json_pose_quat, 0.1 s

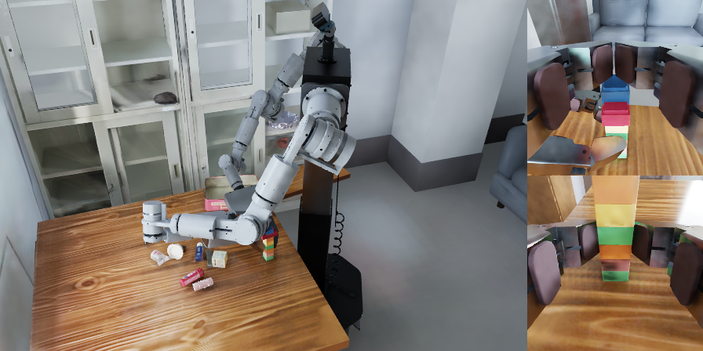R 174 314 56, -52 77 -36, 84 54 -5, 36. L 173 311 186, -80 -56 -21, -56 82 -4, 15. Base. Camera 9 1723 1367, 11 -82 -56, -99 -13 0
{"right": {"position": [0.174, 0.314, 0.056], "rotation": [0.505, -0.406, -0.718, -0.253], "gripper": 0.036}, "left": {"position": [0.173, 0.311, 0.186], "rotation": [0.594, 0.218, -0.748, 0.200], "gripper": 0.015}, "base": [0.000, 0.000, 0.000]}

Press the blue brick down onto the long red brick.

{"right": {"position": [0.174, 0.314, 0.057], "gripper": 0.037}, "left": {"rotation": [0.594, 0.219, -0.748, 0.199], "gripper": 0.018}}
